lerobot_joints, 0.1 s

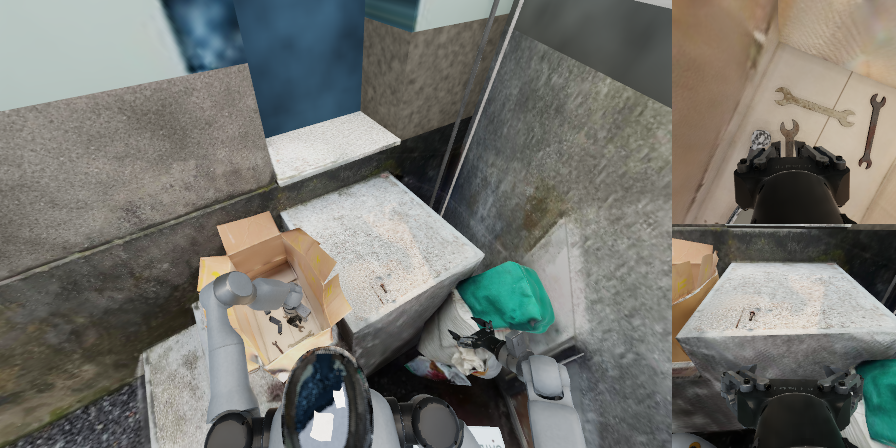R joints -144 49 111 122 54 -31 -48, 296 -464 345, 75 29 -59, 37 -93 1, 102. L joints 148 74 -57 -83 -36 5 35, 471 155 18, 0 0 -100, -77 64 0, 22. Camera -75 -17 1319, 67 -3 -74, -7 -100 -2
{"right_j1.pos": -143.7, "right_j2.pos": 48.8, "right_j3.pos": 111.0, "right_j4.pos": 122.1, "right_j5.pos": 53.9, "right_j6.pos": -31.0, "right_j7.pos": -48.2, "right_grip.pos": 100, "left_j1.pos": 147.6, "left_j2.pos": 74.2, "left_j3.pos": -56.5, "left_j4.pos": -82.9, "left_j5.pos": -35.9, "left_j6.pos": 5.2, "left_j7.pos": 34.8, "left_grip.pos": 21}

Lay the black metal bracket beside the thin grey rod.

{"right_j1.pos": -143.7, "right_j2.pos": 48.8, "right_j3.pos": 111.0, "right_j4.pos": 122.1, "right_j5.pos": 53.9, "right_j6.pos": -31.0, "right_j7.pos": -48.2, "right_grip.pos": 100, "left_j1.pos": 147.4, "left_j2.pos": 74.2, "left_j3.pos": -56.6, "left_j4.pos": -83.2, "left_j5.pos": -35.9, "left_j6.pos": 5.4, "left_j7.pos": 34.7, "left_grip.pos": 22}
